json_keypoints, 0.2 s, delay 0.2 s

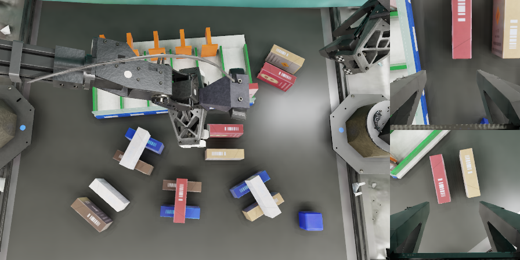R 144 -283 217, 32 40 -86, 80 -61 1, 44. L 12 -41 111, 0 -37 -93, -100 -1 0, 43. Camera -137 -3 677, 21 -3 -98, 1 -100 4
{"right": {"points": [106.0, -330.8, 320.3, 118.5, -263.5, 216.7, 169.4, -302.2, 217.4]}, "left": {"points": [11.7, 3.2, 222.4, -19.5, -41.5, 110.9, 43.6, -40.9, 110.8]}}

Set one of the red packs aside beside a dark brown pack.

{"right": {"points": [118.5, -334.3, 322.4, 129.9, -273.9, 214.6, 176.9, -316.0, 214.5]}, "left": {"points": [6.7, -33.3, 195.4, -23.3, -72.8, 81.7, 39.3, -72.1, 82.2]}}
